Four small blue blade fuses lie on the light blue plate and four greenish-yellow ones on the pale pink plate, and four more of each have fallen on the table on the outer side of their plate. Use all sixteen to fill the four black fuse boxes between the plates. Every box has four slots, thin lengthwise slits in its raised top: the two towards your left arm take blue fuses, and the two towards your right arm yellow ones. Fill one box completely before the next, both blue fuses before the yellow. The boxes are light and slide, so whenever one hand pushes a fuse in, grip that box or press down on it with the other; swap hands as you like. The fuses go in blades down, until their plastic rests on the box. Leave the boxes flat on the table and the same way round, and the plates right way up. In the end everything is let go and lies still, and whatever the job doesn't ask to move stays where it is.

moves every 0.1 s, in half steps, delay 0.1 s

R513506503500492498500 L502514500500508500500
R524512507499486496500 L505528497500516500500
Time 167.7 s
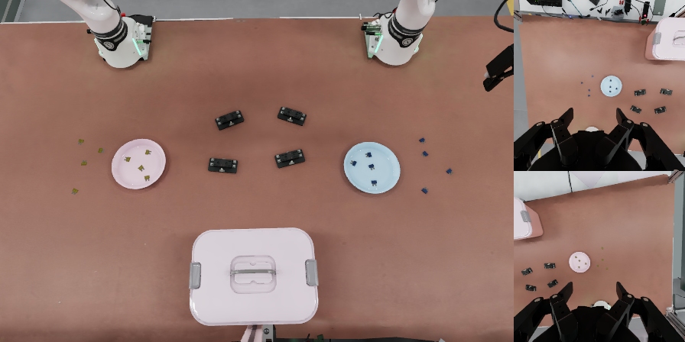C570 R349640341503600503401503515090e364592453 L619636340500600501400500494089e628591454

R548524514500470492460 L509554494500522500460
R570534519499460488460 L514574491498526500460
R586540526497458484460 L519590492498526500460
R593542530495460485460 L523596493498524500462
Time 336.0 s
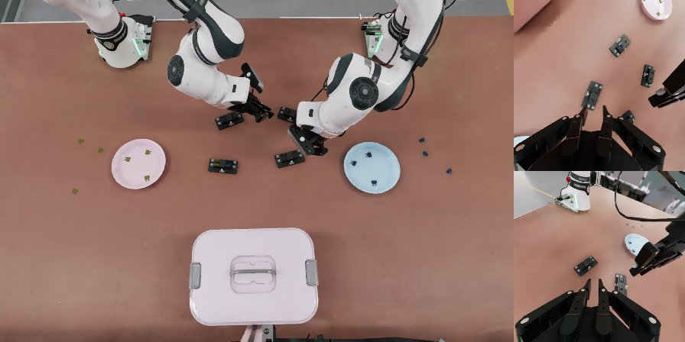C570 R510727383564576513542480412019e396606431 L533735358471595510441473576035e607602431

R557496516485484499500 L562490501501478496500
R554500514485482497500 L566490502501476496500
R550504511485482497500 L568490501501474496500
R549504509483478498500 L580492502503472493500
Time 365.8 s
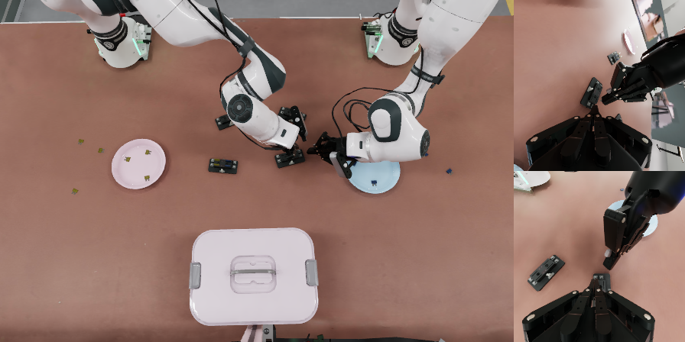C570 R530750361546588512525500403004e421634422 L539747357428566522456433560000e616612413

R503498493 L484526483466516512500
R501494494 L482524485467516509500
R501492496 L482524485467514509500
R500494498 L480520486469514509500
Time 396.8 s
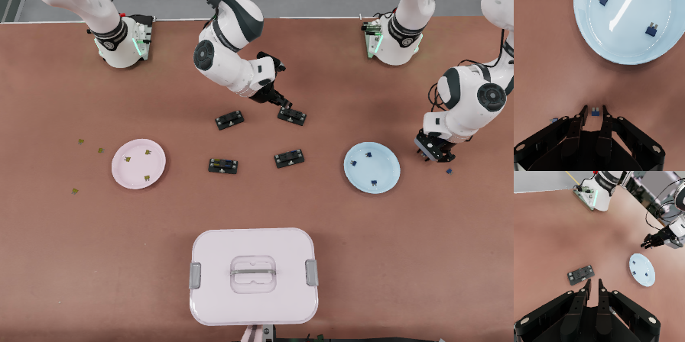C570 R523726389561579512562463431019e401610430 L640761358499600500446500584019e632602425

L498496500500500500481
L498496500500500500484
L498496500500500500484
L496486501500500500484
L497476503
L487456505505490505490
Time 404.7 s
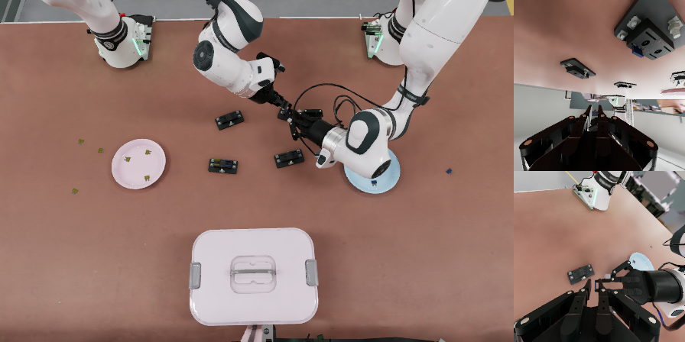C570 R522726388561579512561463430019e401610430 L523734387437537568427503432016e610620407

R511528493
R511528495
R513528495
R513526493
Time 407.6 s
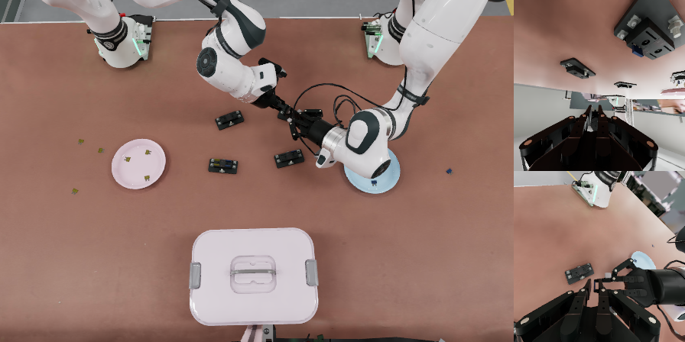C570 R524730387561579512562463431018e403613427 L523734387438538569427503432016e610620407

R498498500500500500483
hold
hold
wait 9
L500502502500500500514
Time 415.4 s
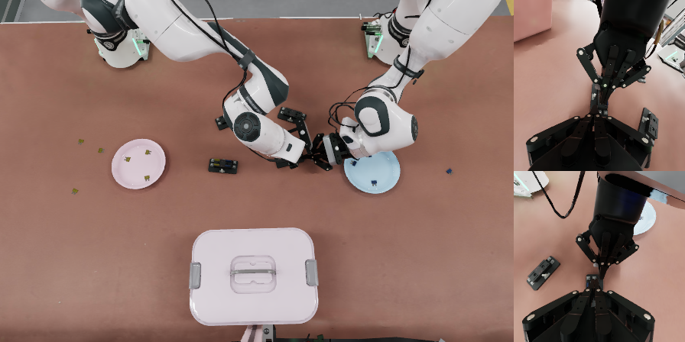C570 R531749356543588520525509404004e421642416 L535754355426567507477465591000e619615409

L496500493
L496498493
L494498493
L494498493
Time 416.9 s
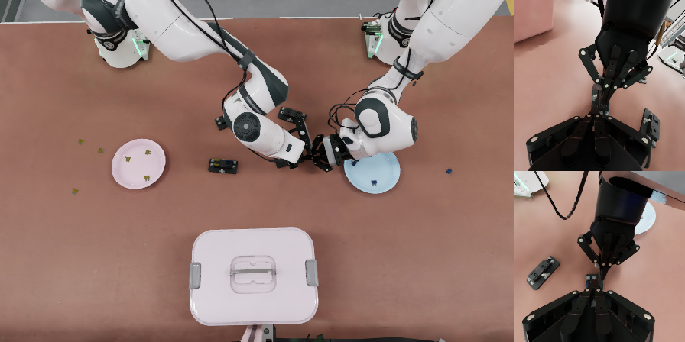C570 R531749356543588520525509404004e421642416 L535754354426567507476465590000e619616408

R499508504 L495520503
R499510504 L496518501
R501510504 L498516498
R500510502 L498514498
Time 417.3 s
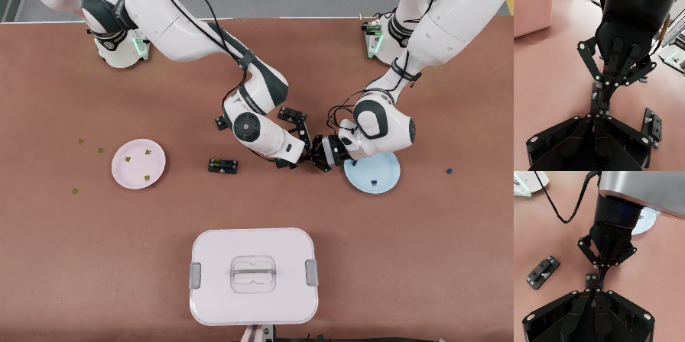C570 R531750356543588520525509404004e421642416 L534757355426567507476464590000e619617407

R500512502 L498512498
R500512502 L498508498
R502510502 L498508500
R502510502 L498506500
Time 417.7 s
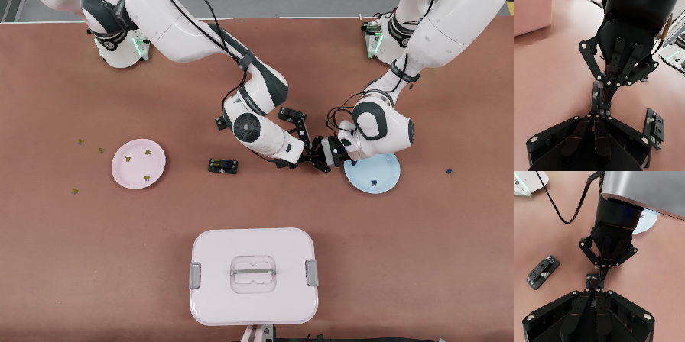C570 R531750356543588520525510404004e421642416 L534757354426566507476464590000e619618406

R502510500 L498506500
R502510500 L498506500
R502510500 L498506500
R504510499 L500504500
R504508499 L500504500
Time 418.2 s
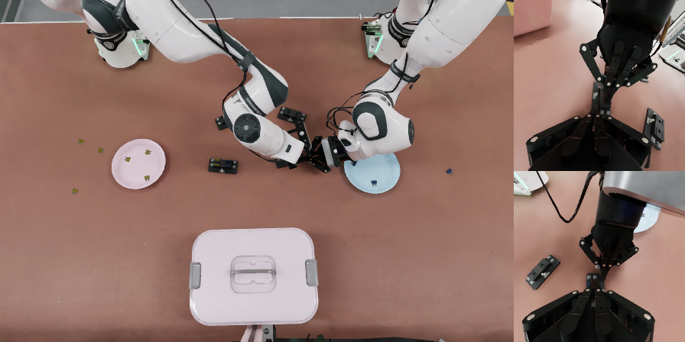C570 R530751356543588521525510404004e421643416 L534757354426566507476464590000e619618406

R503508497 L500504500
R503506497
R505504495
R506506492 L500502502
R508506492
R508506490
R506506492
R505506495 L502502502
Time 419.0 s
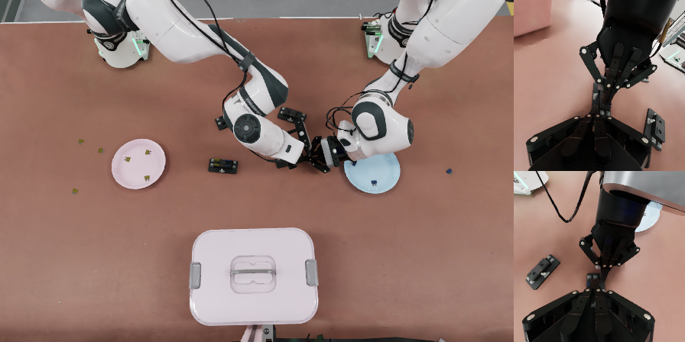C570 R530752357543588521525510404004e421643416 L534757354426567507476465591000e619618406

R503508497
R502508500
R502510498
R503512497
R503514497
R505516495
R505516495 L502502502
R505516495 L502502502
R505516495 L502502502
R505516495 L502502502
R503514497 L502502502
R504510499 L502502502
R504502499 L502502502
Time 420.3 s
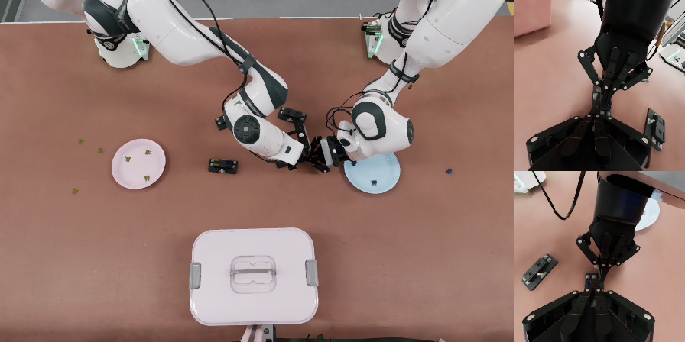C570 R530753356543588520525510404004e421644416 L534757354426567507477465591000e619618406

L502502502
L503502503
L503502503
L503502503
L503502503
L503502503
R502498500 L500498502
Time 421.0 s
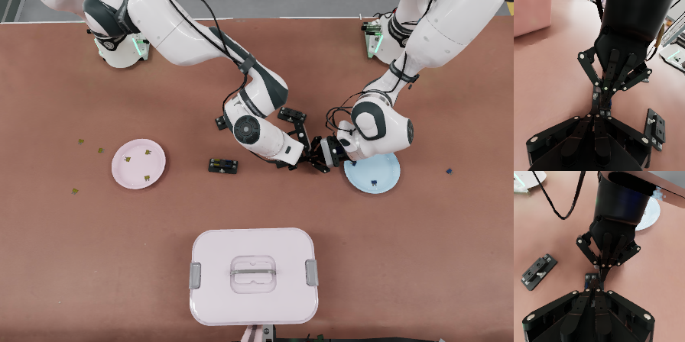C570 R531754356543588520525509404004e421644416 L534757354426567507477465591000e619618406

R502496500 L500494500
L500488500
L500480500
L505474503
L510466508
L514462509
L517458513
L518456516
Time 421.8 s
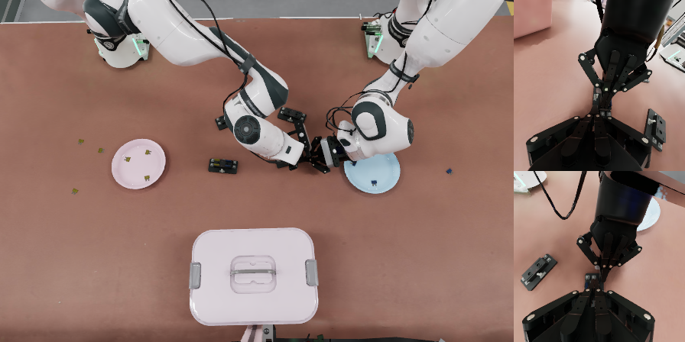C570 R531754356543588520525509404004e421644416 L534757353426567506476466591000e618617407

L519454520
R498496500500500500514 L519454522
R498496500500500500507 L519456522
R498490500500500500507 L519456522
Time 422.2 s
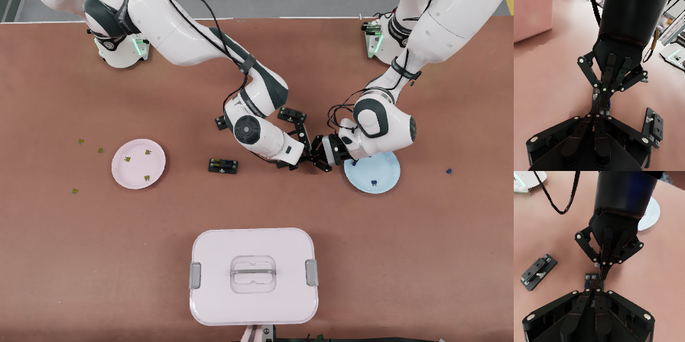C570 R531754356544588520525509404009e421644416 L535755354426567506477467591000e619616408

R498486500500500500495 L519458520507498503500
R497478503 L517460519507498503500
R495472505 L514464517507498503500
R492468508 L512468516
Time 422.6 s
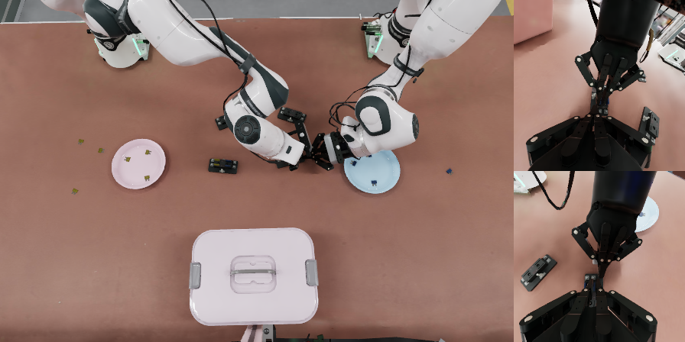C570 R531753356544588520525509404010e421644416 L536753355426567506476466591000e619614410

R486462509 L512470516
R482456512 L510470516
R480456513 L510470516
R477462517 L509468514
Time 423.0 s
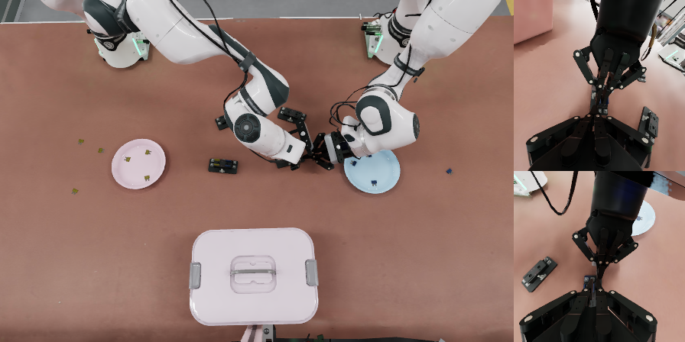C570 R532750355545587519526507404010e421643416 L536753355426567506476466591000e619614410

R471470517 L509468514
R464476514 L509468514
R460478513503502503500 L509468514
R456478512503502503500 L509468514
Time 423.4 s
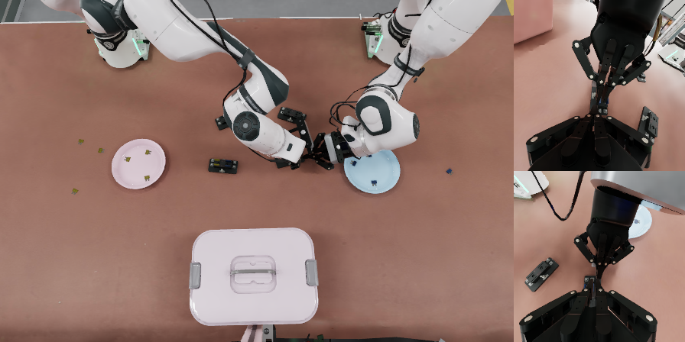C570 R532748354545587519525507404010e420642416 L536753355426567506476466591000e619613411

R460478515 L511472512
R467478518 L508478510
R471480519 L506488509
R476482520 L502498508
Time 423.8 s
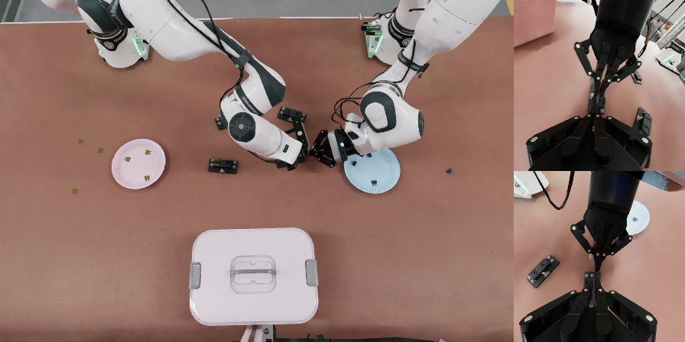C570 R529747354545587519525508403010e419640416 L538749356425566506475464590000e620611413

R478486519 L497502505
R480492519 L497504503
R481496517 L496502501
R483498514 L496502501
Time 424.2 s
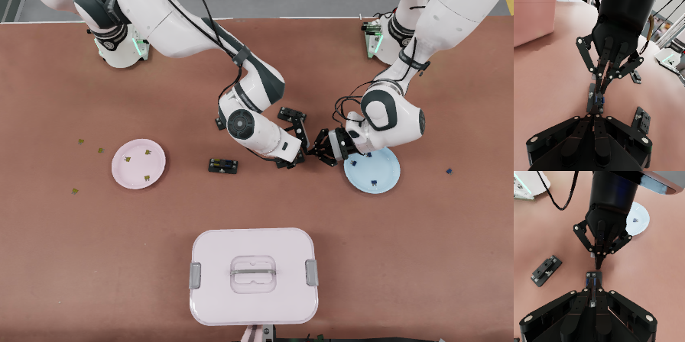C570 R529745354545588519525508403010e418638416 L538749357426567506475464590000e620611413

R486500511 L496502501
R492502508 L496502501
R493504506 L496502501
R495504505 L496502501
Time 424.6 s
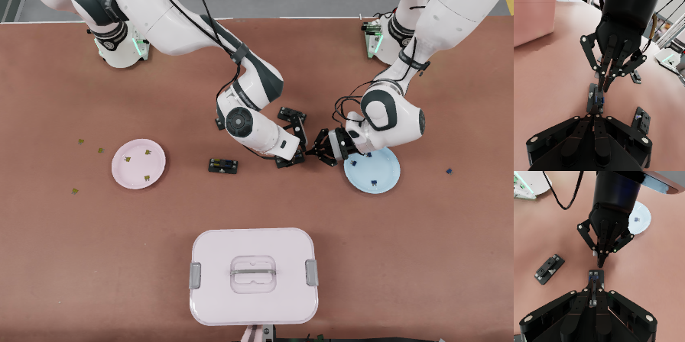C570 R527744355544588519525508404010e418636417 L538749357426567506475464590000e620611413

R495504505 L498504500
R495504505 L500504500
R497504505 L500504500
R498502502 L500506500
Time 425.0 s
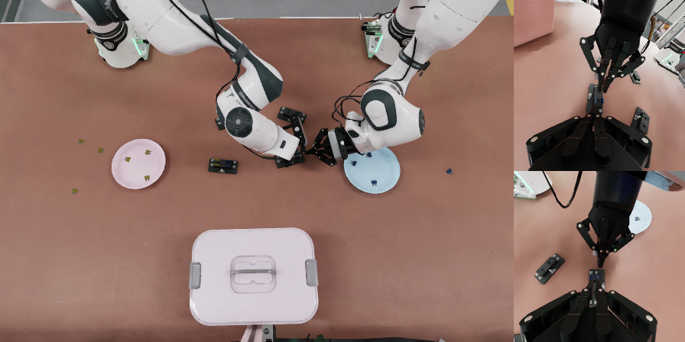C570 R527745356544588519525508404010e418636417 L537749357425566507476464590000e620611413

L500506500
L500506500
R492490502 L496494501494508499500
R484478502 L493480504489512498500
R462466504505514505526 L474464512479522497518
R440458507510524510526 L459448517470528496518
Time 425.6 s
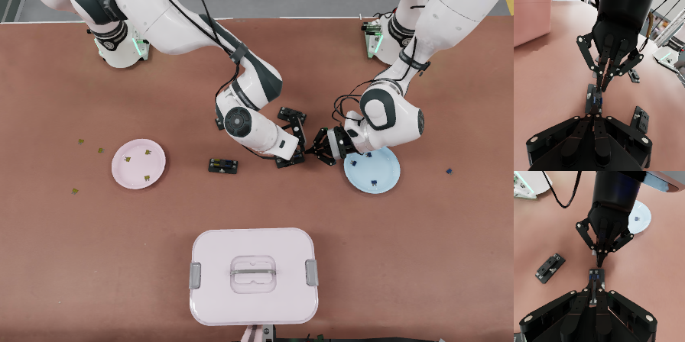C570 R526743355544588519525508403011e416634417 L536747358426567508480466592001e620610415

R417458513513532513525 L441444528466532495517
R401462514514534515511 L432450536464532496505
R399470516514534515500 L435460539468528495500
R396476519513532513500 L433468540470528494500
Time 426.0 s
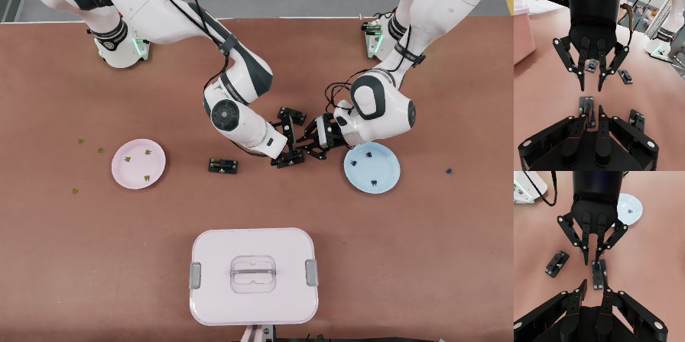C570 R514738355541590517512514402035e412625420 L526739362427568510494479598018e617607419

R398482519513532511500 L433474538470526494500
R396484519513532511500 L428476537470526494500
R423488515508528508500 L448484524476520495500
R425488513508528508500 L444484523477520497500
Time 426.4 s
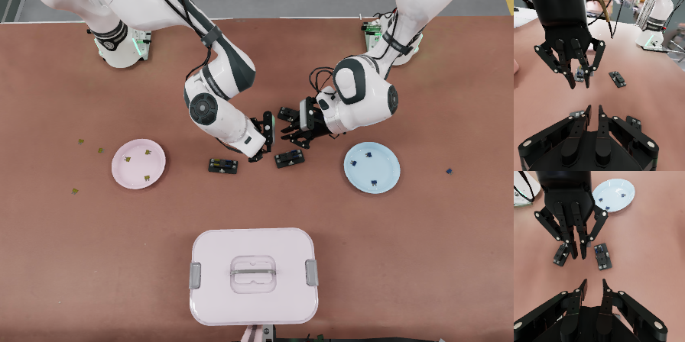C570 R501736357538591517500519402035e406618423 L516736368430570511504489599018e614605423

R423488513508530508500 L439482520475522497500
R412488511508532510500 L425480523473524498500
R432488509508526506500 L438482514477518499500
R428486508508526506500 L430484518477520499500
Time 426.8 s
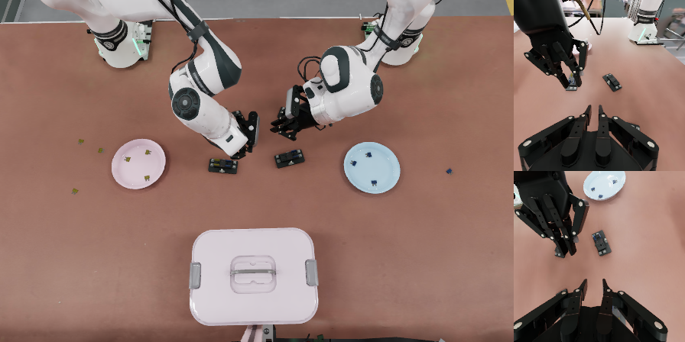C570 R488735359534592516488522403035e401611427 L507733374432572512515498599018e610604425

R424486509508528506500 L428484518475522499500
R414488509508532508500 L419484522473524500500
R434488507506528507500 L431490513480518500500
R432488507506528507500 L428492516480520500500
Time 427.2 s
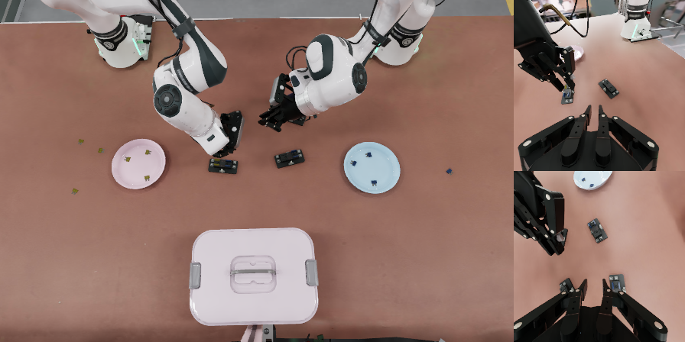C570 R476735360532593516477524406035e397607430 L498729380434574512525507597018e607604427

R428488508504530507500 L423496515478522501500
R416488509506532507500 L414496517478522501500
R433488505503526505500 L426502510482516502500
R430488506503526505500 L428504510482516502500
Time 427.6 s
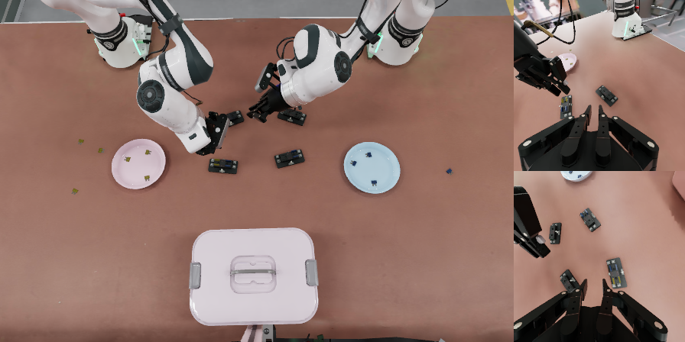C570 R464735362530594515466525409035e393603434 L489727384435575512536516592018e603605428

R427488504504528507500 L432506507482518502500
R417490504504532509500 L428504510480522500500
R435490502504526507500 L439506503484516502500
R429488502502526508500 L445508500484516502500
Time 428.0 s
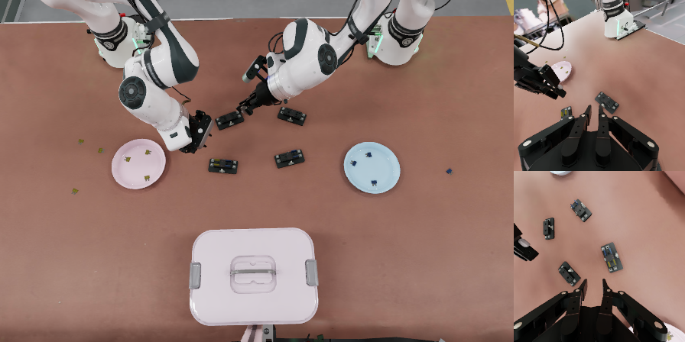C570 R453735363529595514455526414035e388600437 L481725388437576513546523586018e600606428

R425488503502528510500 L450510497484518502500
R412490501502530510500 L450510497480522500500
R430490499502524510500 L457510493484516502500
R424490499502524510500 L461510492484518502500
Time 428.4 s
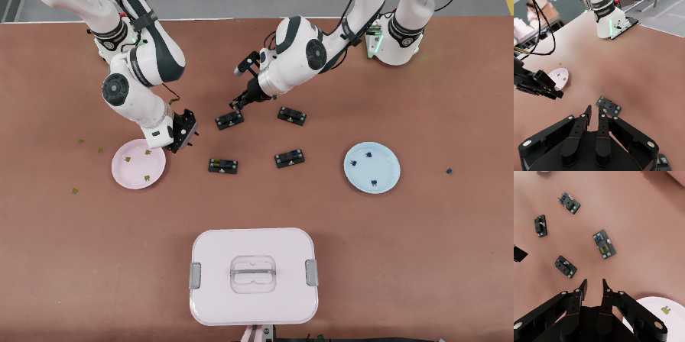C570 R442736365527595513445526421035e385598440 L477725391438577513554529579018e598607428

R420490499500526510500 L467512491482520502500
R410492500501530512500 L469512489478524501500
R430490497500524510500 L473514488482520502500
R426488498500526510500 L477514487488512503500
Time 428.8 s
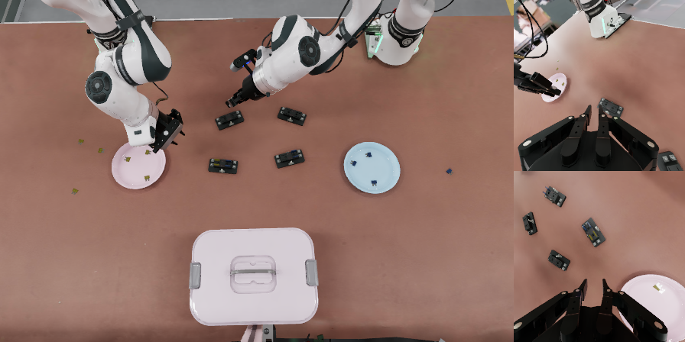C570 R432737366525596512437526427035e381596442 L475725391440579513560534573018e597608428

R424488499500526510500 L478514486492508502500
R409490498500530510500 L482514484495506503500
R429490495500524508500 L480512484495504503500
R425490496500524508500 L480512486
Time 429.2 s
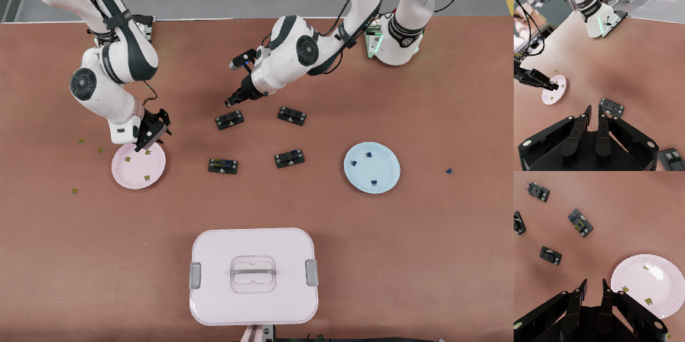C570 R420737367523597511429524434035e378595445 L475725391440579513562535570018e596608428

R421490497500526510500 L480512486
R411492497498530511500 L480512486
R429490493498524509500 L480512486
R427490494498526509500 L480512486
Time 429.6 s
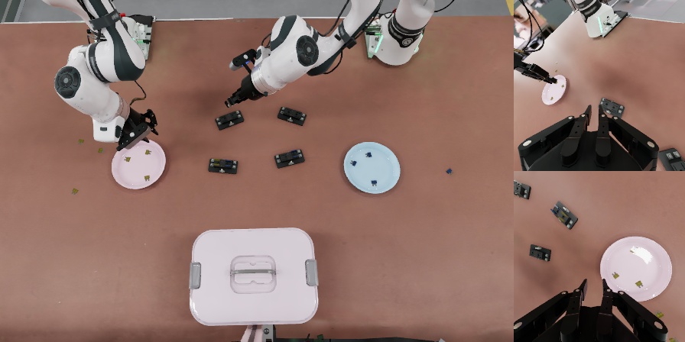C570 R409738369520597510421522443035e374594447 L474725391440579513562535570018e596608428

R423490495498528509500 L483512487
R411492495498530511500 L486510491
R429492493498524509500 L491506496
R425492494498526509500 L495500497
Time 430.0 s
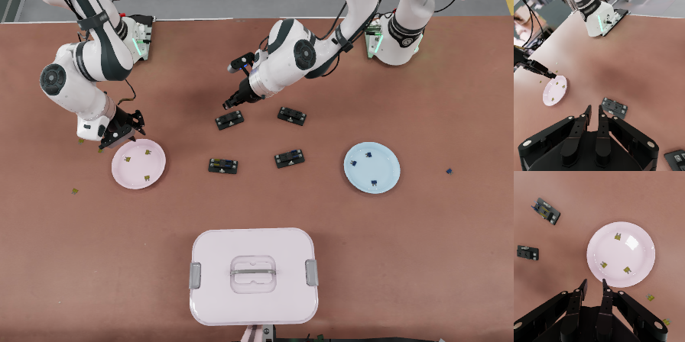C570 R396740370517598509414519453035e371593449 L472727390439579513563537568018e595610427

R421492493498528509500 L500496498
R408494494498530511500 L500496498
R428492491498524509500 L502496500
R424492492497526507500 L502496500
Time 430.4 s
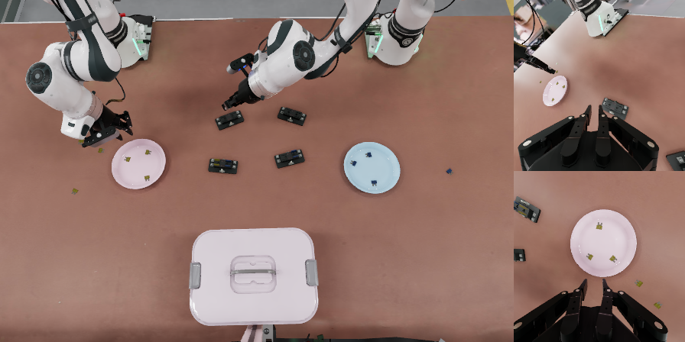C570 R386741371515599508409517462035e369593450 L472727390439578513563537568018e594610426

R423494493498528509500 L502496500
R408498494496530509500 L502496500
R426494492496524509500 L502496500
R423496493496526509500
